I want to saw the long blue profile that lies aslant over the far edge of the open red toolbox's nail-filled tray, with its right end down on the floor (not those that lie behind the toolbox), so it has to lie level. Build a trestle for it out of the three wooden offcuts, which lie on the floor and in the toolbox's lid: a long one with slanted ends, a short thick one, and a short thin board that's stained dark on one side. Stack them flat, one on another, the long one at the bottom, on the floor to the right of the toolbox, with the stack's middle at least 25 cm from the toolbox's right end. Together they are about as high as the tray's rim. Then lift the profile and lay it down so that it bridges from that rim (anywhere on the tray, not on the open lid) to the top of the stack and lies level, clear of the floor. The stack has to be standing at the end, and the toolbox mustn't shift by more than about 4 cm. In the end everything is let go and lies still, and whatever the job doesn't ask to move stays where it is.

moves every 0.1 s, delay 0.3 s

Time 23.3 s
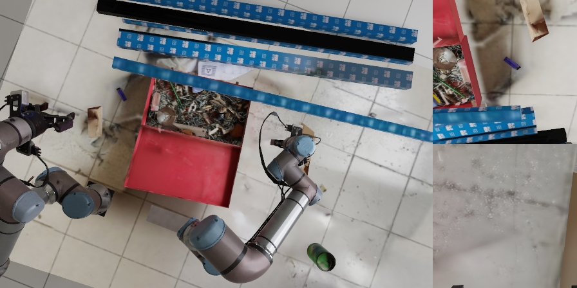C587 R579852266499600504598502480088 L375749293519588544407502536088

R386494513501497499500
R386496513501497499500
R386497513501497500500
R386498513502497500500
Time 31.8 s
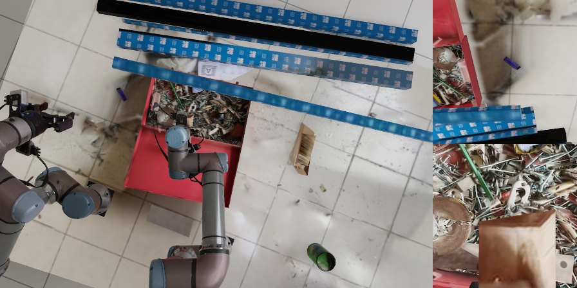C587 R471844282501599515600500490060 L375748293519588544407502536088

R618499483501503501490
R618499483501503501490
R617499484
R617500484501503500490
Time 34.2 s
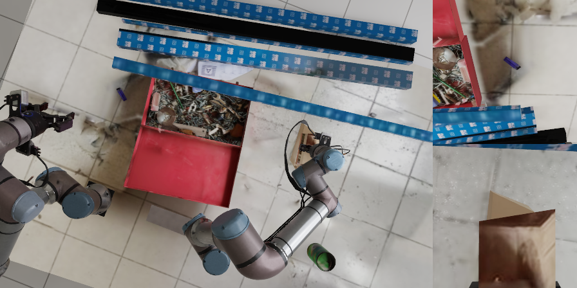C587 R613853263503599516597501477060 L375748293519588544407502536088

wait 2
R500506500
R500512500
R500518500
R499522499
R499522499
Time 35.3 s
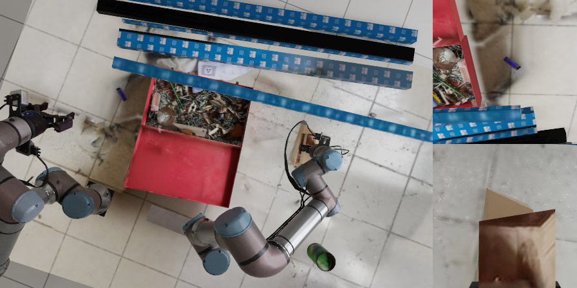C587 R613858263503599517597501477060 L375748293519588544407502536088

R499504500501500500528
R499503500500500500528
R499502500500500501528
R499502500500500501521
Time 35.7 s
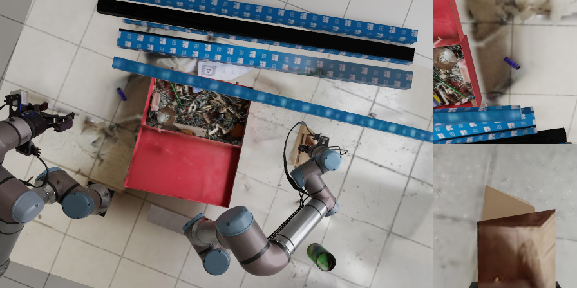C587 R613860262503599517597501477060 L375748293519588544407502536088

R499502500500500501506
R500501500
hold
hold
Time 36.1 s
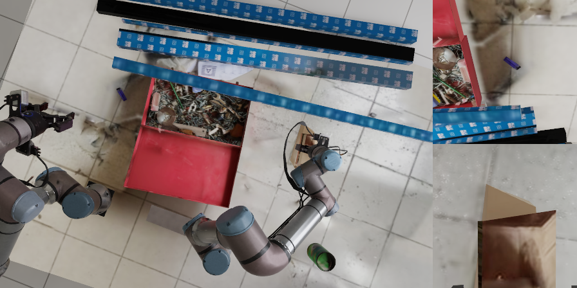C587 R613861262502599517597502477088 L375748293519588544407502536088

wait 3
R500493500
R500486501
R498470504
R497455507
R491453516500489499500
R486456524500479499500
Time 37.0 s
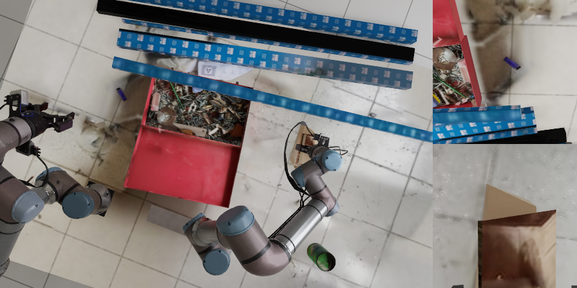C587 R613860262502599517597503477088 L375748293519588544407502536088

R475460543499465498500
R465464560499454498500
R461470568498445497500
R459477571498439497500
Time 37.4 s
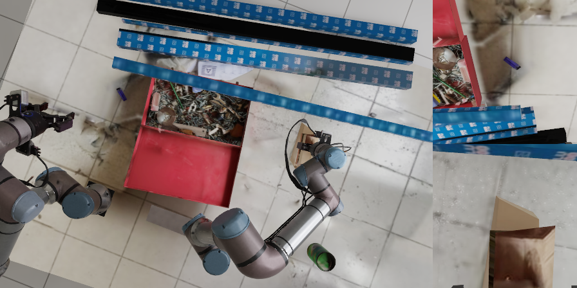C587 R612851266501599517599502484088 L375748293519588544407502536088

R460484567498437497500
R463490563498436497500
R460497568497435498500
R457501574497434498500
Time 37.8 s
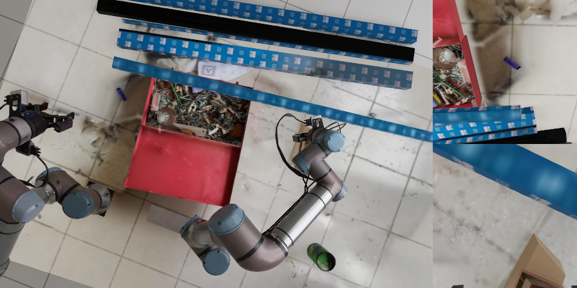C587 R603843281496599515596500526088 L375748293519588544407502536088

R457507573497436498500
R458512571498438498500
R465520558498450498500
R472527546499461498500
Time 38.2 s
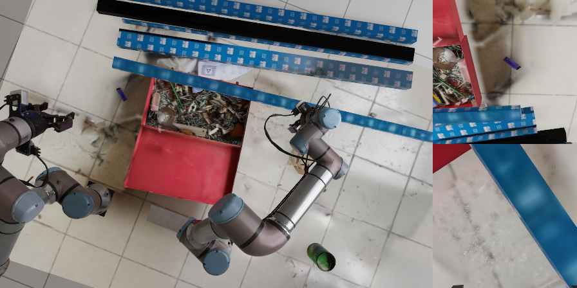C587 R595841295492599510574499567088 L375748293519588544407502536088

R481529531499475499500
R488528520499485499500
R493520511500492499500
R496513506500496499500
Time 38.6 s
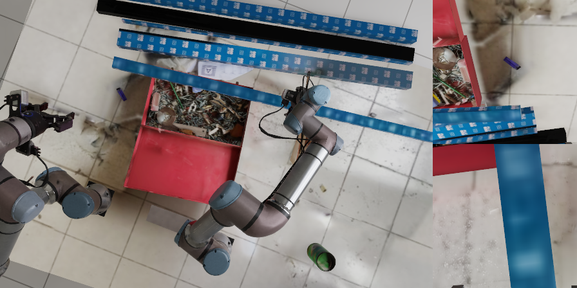C587 R586846312490599503531500595088 L375748293519588544407502536088

R498507503
R499504501
R499503500
R499502500
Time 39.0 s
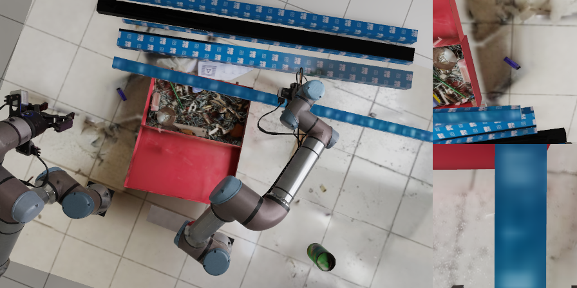C587 R584851316490599502522500598088 L375748293519588544407502536088

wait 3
R501506502
R502510503
R502515504
R501518504
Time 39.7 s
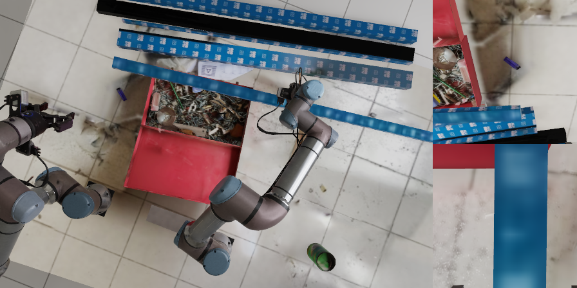C587 R583851316490600502522500598088 L375748293519588544407502536088

R500518503
R499519502
R499514501
R500509500
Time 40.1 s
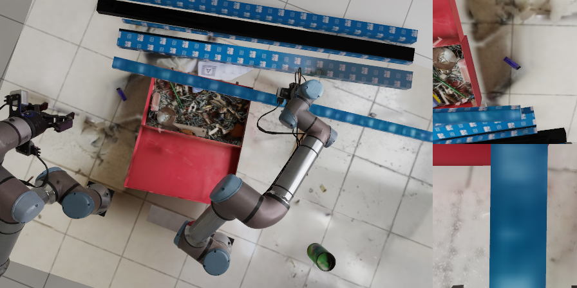C587 R584855316490600502521500598088 L375748293519588544407502536088

R500505500
hold
R500500500500500500460
R500499500500500500460
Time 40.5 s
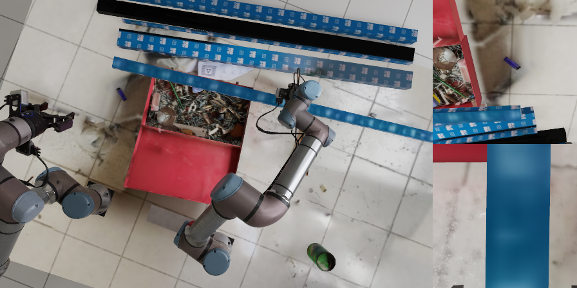C587 R583858317491600502521500598088 L375748293519588544407502536088

R500499500500500500460
hold
R500499500500500500460
R500499500500500500460
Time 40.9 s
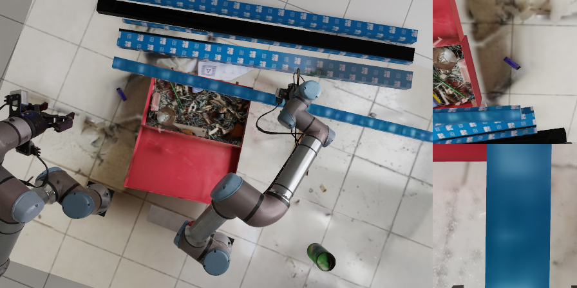C587 R583859317491600502521500598080 L375748293519588544407502536088

R500499500500500500460
R500499500500500500460
R500495500500500500460
R500492500500500499490
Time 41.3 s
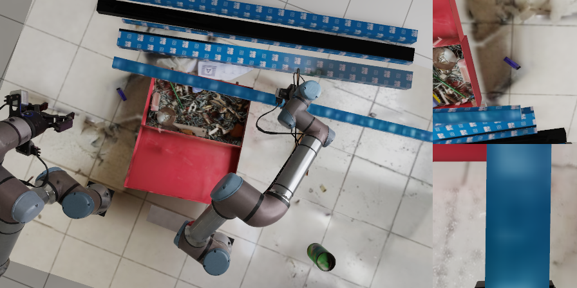C587 R583859317491600502521500598051 L375748293519588544407502536088

R500482501499500497490
R501471501499500495490
R501460500499500493490
R501453499499500491490
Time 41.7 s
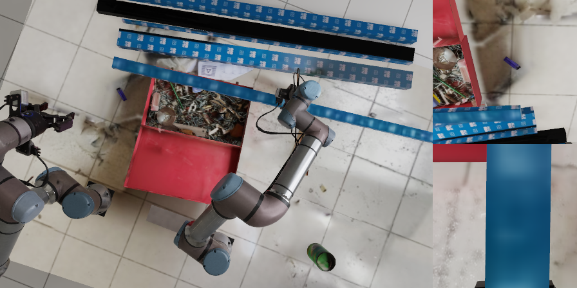C587 R583859316490600501521501598051 L375748293519588544407502536088

R499457491500500492490
R497462484500501493490
R494472470500502495490
R491483458500503497490
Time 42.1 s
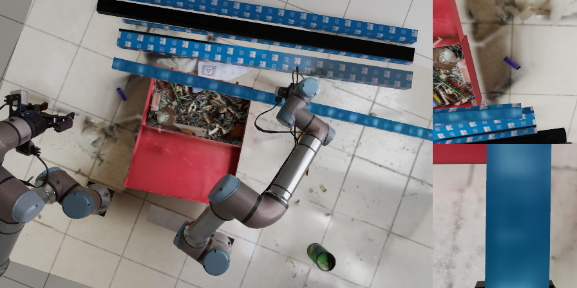C587 R583852316495600500521501598051 L375748293519588544407502536088

R488490445501503498490
R486495436501503499490
R484499430501504499490
R483502427501504500490
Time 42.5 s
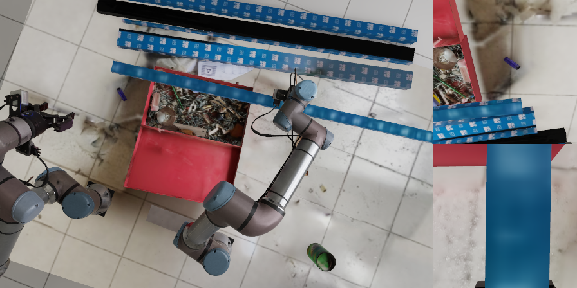C587 R582845312499600499522501598051 L375748293519588544407502536088

R484505430501504500490
R485507434501504500490
R487508444501503500490
R489508452
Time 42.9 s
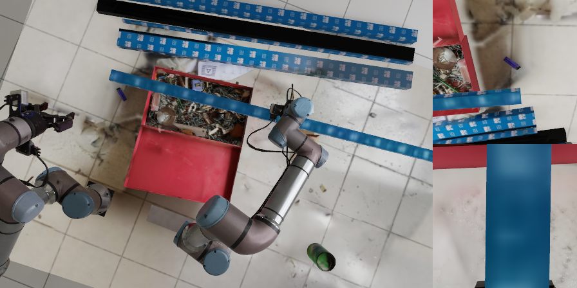C587 R578844296500600499525501597051 L375748293519588544407502536088

R492506464501502499490
R494505474
R497502484
R499501491
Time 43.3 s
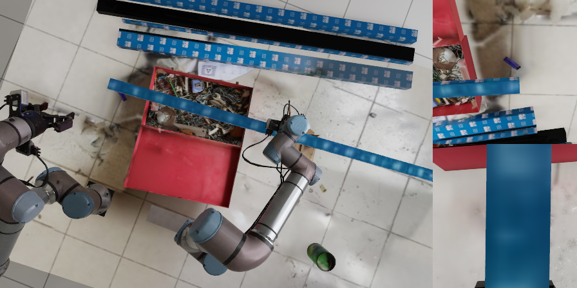C587 R574847279499600500528501596051 L375748293519588544407502536088

R500499495
R501498498
R501498499
R501498500
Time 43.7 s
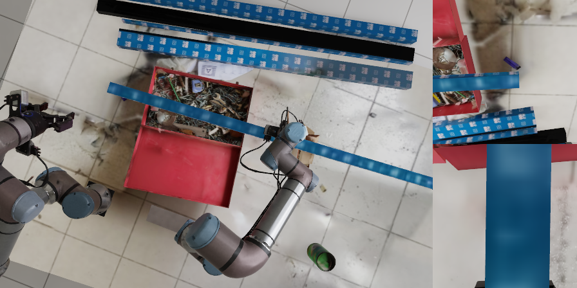C587 R573848274500600500529500596051 L375748293519588544407502536088

R501498500
R501498500
R501498500
R501498501
R501498501
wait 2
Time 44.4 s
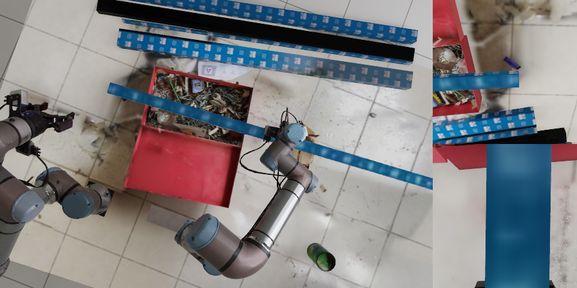C587 R573848274500600500529500596051 L375748293519588544407502536088

hold
R501504500
R501508500
R501512500
R500515500
R499514499
R499511499
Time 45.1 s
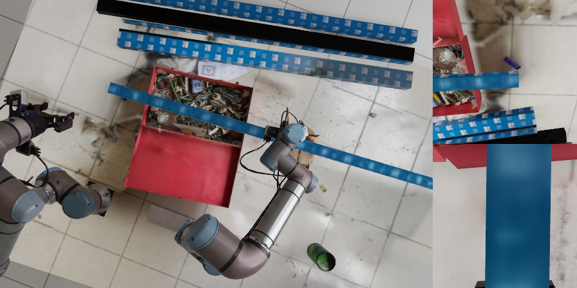C587 R573848274501600501529499596051 L375748293519588544407502536088

R499508499499501501537
R499506499499501501537
R499505500499501501537
R499504500499500501537
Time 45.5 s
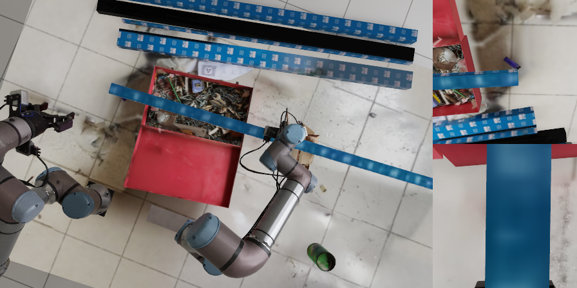C587 R574851274501600501529499596051 L375748293519588544407502536088

R499503500499500501528
R499503499499500501513
R499503499
R499503499
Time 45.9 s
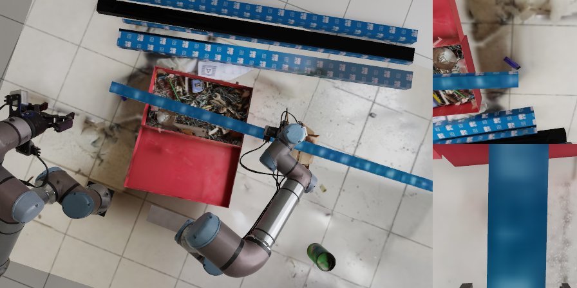C587 R574851274500600500530499595082 L375748293519588544407502536088

R499503499
R499503500
R499503500
R500503500
R500502500
hold
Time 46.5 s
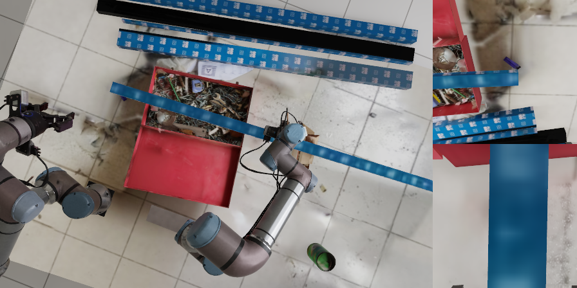C587 R573851274500600500530500595088 L375748293519588544407502536088

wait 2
R500492500
R500483500
R500461500
R500440501
R500428501
R500422500
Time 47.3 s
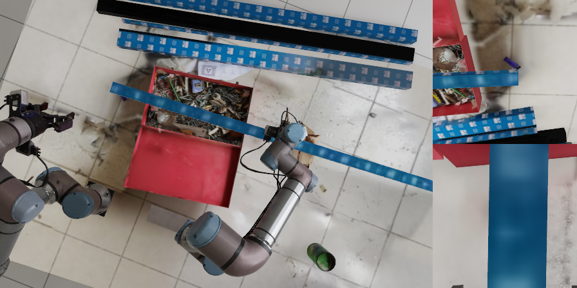C587 R573851274499600499530501595088 L375748293519588544407502536088

R500433500
R499445499
R499463499
R499477500
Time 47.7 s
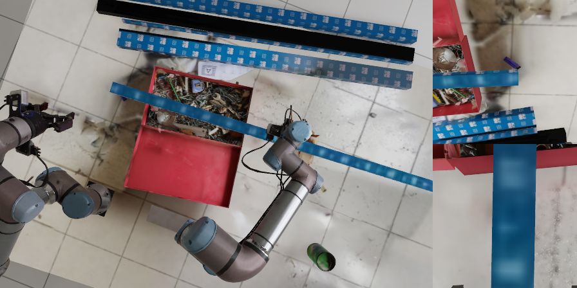C587 R574836274499600499530501595088 L375748293519588544407502536088

R500487500
R500493500
R500496500
R500497500
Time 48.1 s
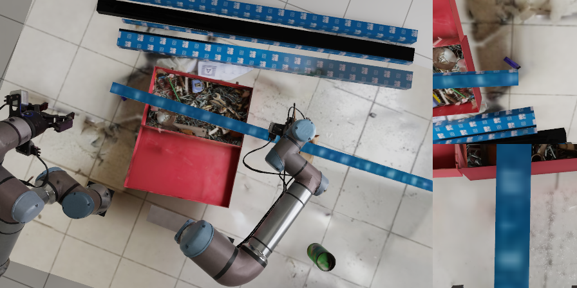C587 R574826274499600499530501595088 L375748293519588544407502536088

R500498500
R500498500
hold
hold
hold
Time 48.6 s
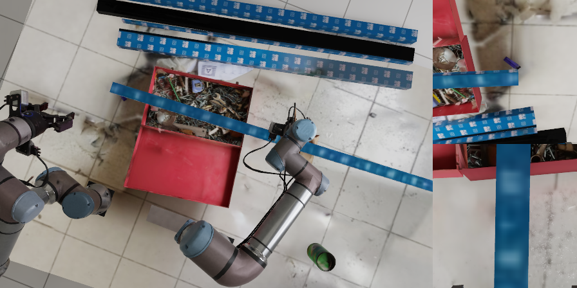C587 R574824274499600499530501595088 L375748293519588544407502536088

hold
hold
hold
hold
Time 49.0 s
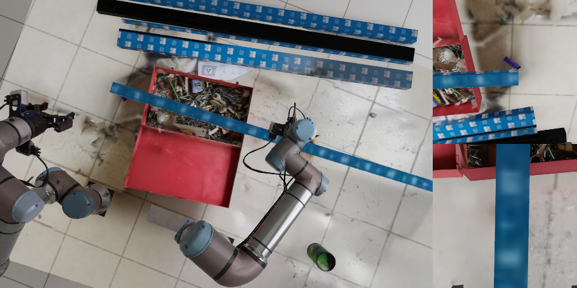C587 R574824274500600500530501595088 L375748293519588544407502536088

hold
hold
hold
hold
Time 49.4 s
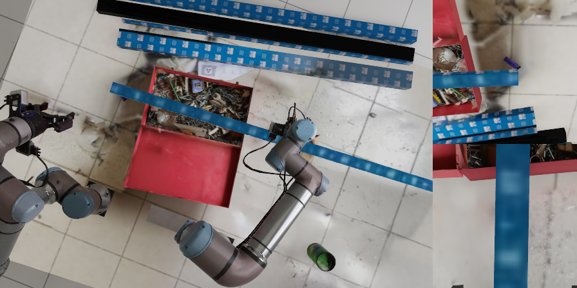C587 R574824274500600500530500595088 L375748293519588544407502536088

hold
hold
hold
